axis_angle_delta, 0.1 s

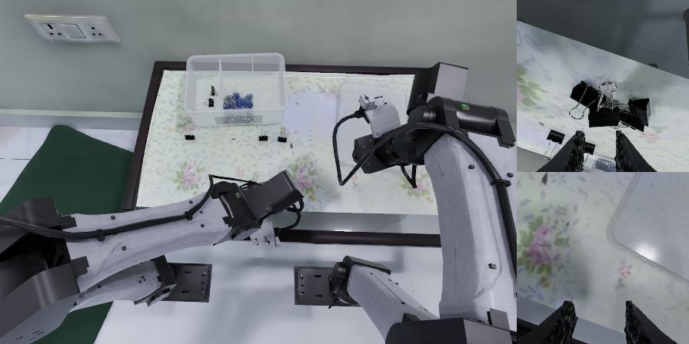R 256 -225 162, 32 11 -94, 34 -94 0, 34. L 202 -15 50, 49 -12 -86, -18 95 -24, 22. Camera 6 -13 662, 38 1 -93, 3 -100 0

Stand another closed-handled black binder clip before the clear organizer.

right position: 0.0 0.0 0.0; rotation: 0.73 -0.20 0.66 0.1; gripper: 3.4
left position: -0.1 0.2 -0.8; rotation: 0.37 0.62 0.69 1.5; gripper: 2.3
